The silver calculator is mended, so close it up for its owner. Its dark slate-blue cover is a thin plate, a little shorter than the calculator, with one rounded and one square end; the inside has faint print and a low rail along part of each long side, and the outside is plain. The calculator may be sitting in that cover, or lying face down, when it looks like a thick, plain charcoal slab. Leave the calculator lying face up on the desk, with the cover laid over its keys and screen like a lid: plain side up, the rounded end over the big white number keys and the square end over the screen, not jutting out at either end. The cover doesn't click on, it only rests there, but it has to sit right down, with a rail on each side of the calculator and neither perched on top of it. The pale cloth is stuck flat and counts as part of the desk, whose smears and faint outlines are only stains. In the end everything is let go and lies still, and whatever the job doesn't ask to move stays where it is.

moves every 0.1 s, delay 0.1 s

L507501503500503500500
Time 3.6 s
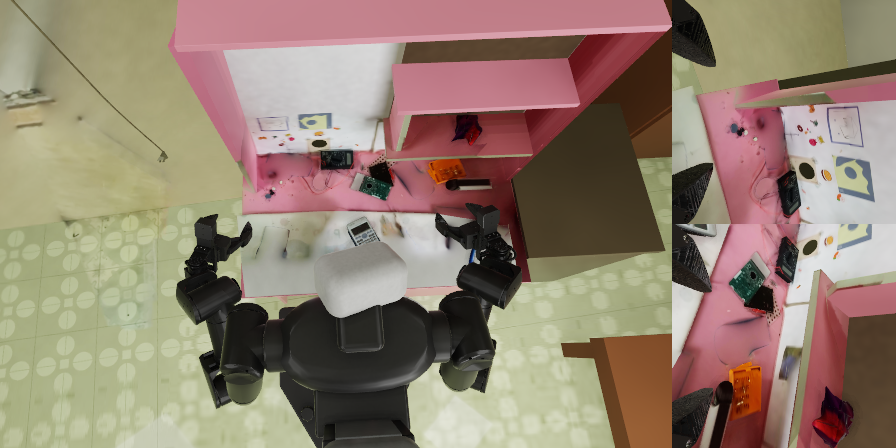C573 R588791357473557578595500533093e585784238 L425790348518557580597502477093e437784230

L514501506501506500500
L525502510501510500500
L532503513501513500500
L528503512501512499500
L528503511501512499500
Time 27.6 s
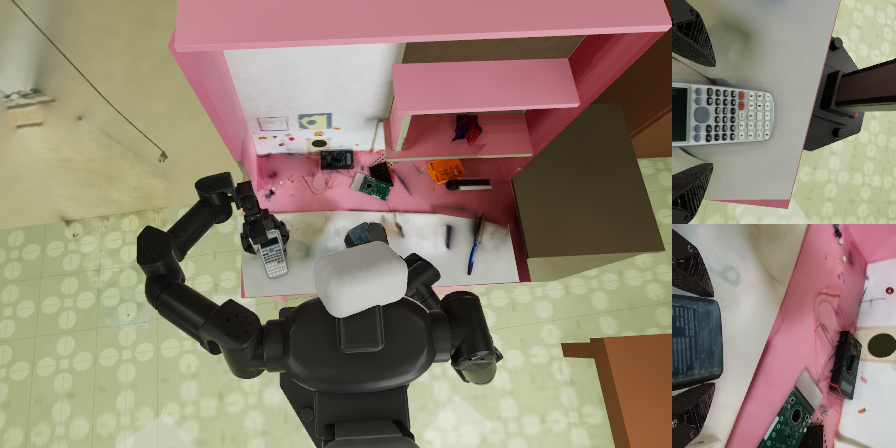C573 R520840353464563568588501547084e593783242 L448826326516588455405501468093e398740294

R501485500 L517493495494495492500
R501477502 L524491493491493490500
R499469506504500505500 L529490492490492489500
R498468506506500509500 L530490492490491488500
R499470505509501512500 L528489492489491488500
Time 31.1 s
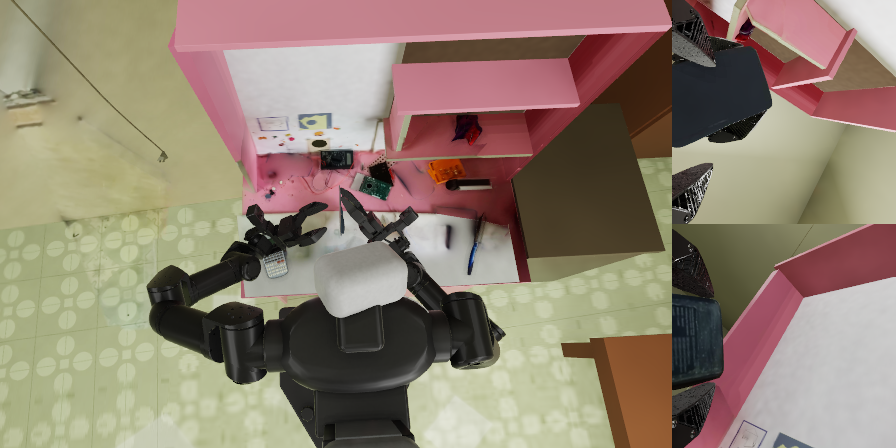C573 R502766360434451556495578562084e597783255 L499772344585455527500448414093e397756274

R502495502 L503499504491495495500
R502495502 L503499503492496495500
R502496502 L501500507490494494500
R502496502 L503502504491495495500
R502496501 L504501503493496495500
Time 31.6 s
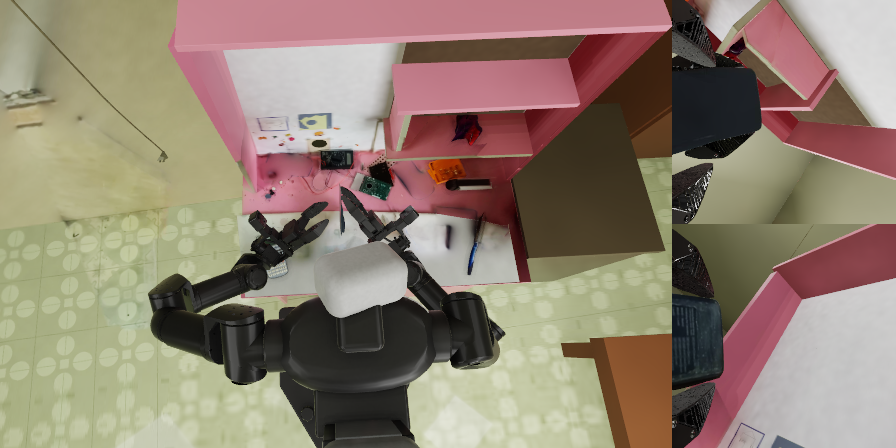C573 R503765361434450557495578563084e596783256 L500772348577454544503434425093e398759270

R501497501 L502501503493496495500
L502501503492496496500
L502500503493496496500
L502500502495497496500
L502501502495497497500
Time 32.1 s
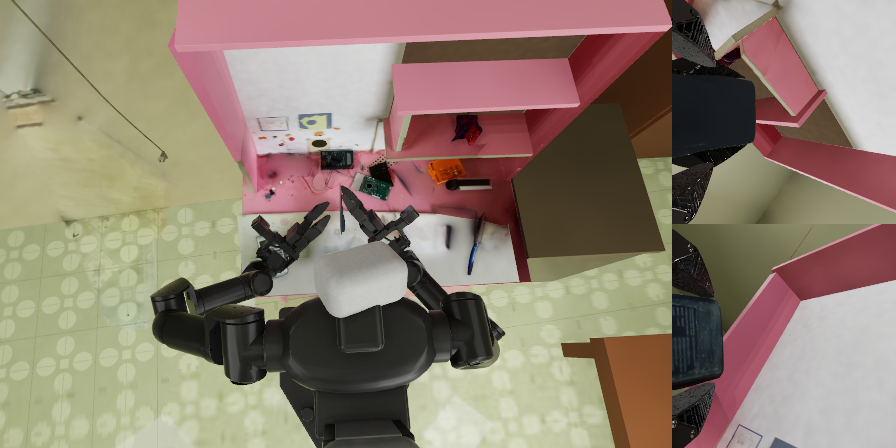C573 R503764361435450557495578563084e596783256 L500773351570455555504425433093e398760269

L502500501497498498500
L502500499
hold
hold
hold
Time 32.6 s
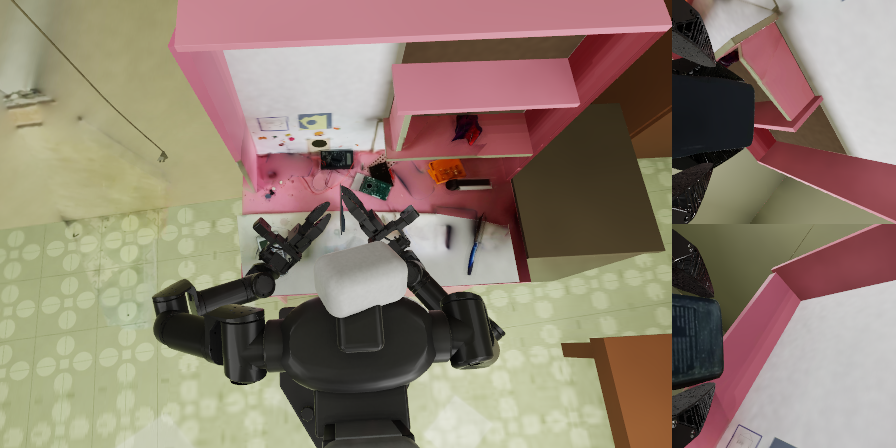C573 R503764361435450557495578563084e596783256 L500773351569455557504424435093e399761268

L506499502499500500500
L511497504499501501500
L509495502
L509495502
L510497503
L510497502
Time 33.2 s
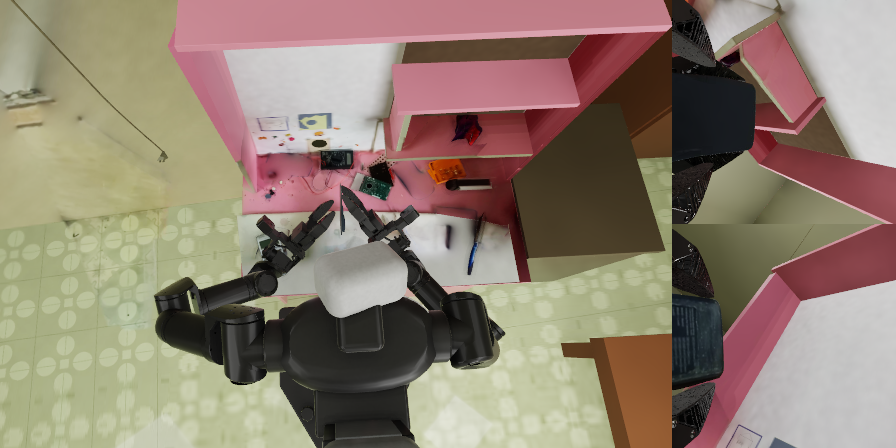C573 R503764361435450557495577563084e596783256 L504772353569456557504423436093e400762270

L508498502
L507499502
L506499501
L506500501
L507500501
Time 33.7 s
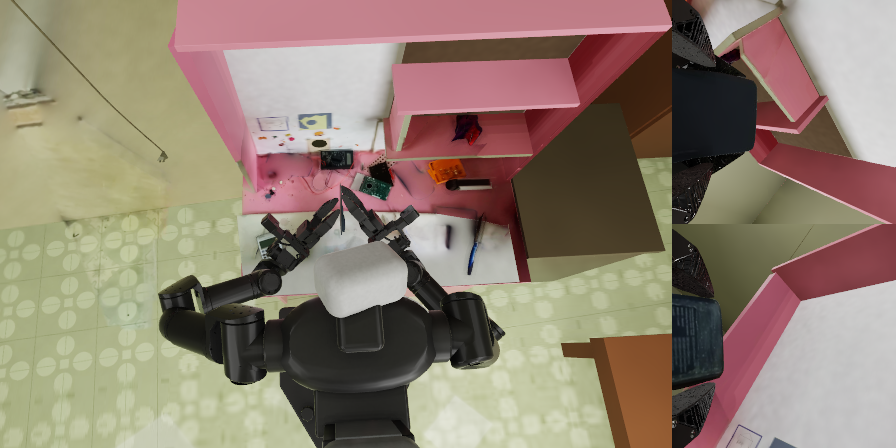C573 R503764361435450557495578563084e596783256 L507771354569456557504423436093e402763271

L506499500
L504499499
L502500500
L501500500500500500460
L501500499500500500460
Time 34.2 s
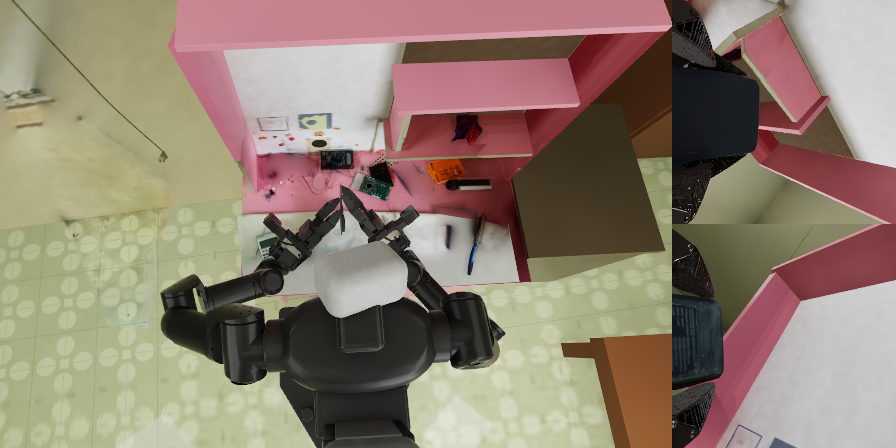C573 R503764361435450557495578563084e596783256 L508771354569456557504423436089e402764271

L501500499500500501460
L501500500500500501460
L501500499500501500460
L501500499500501500460
hold
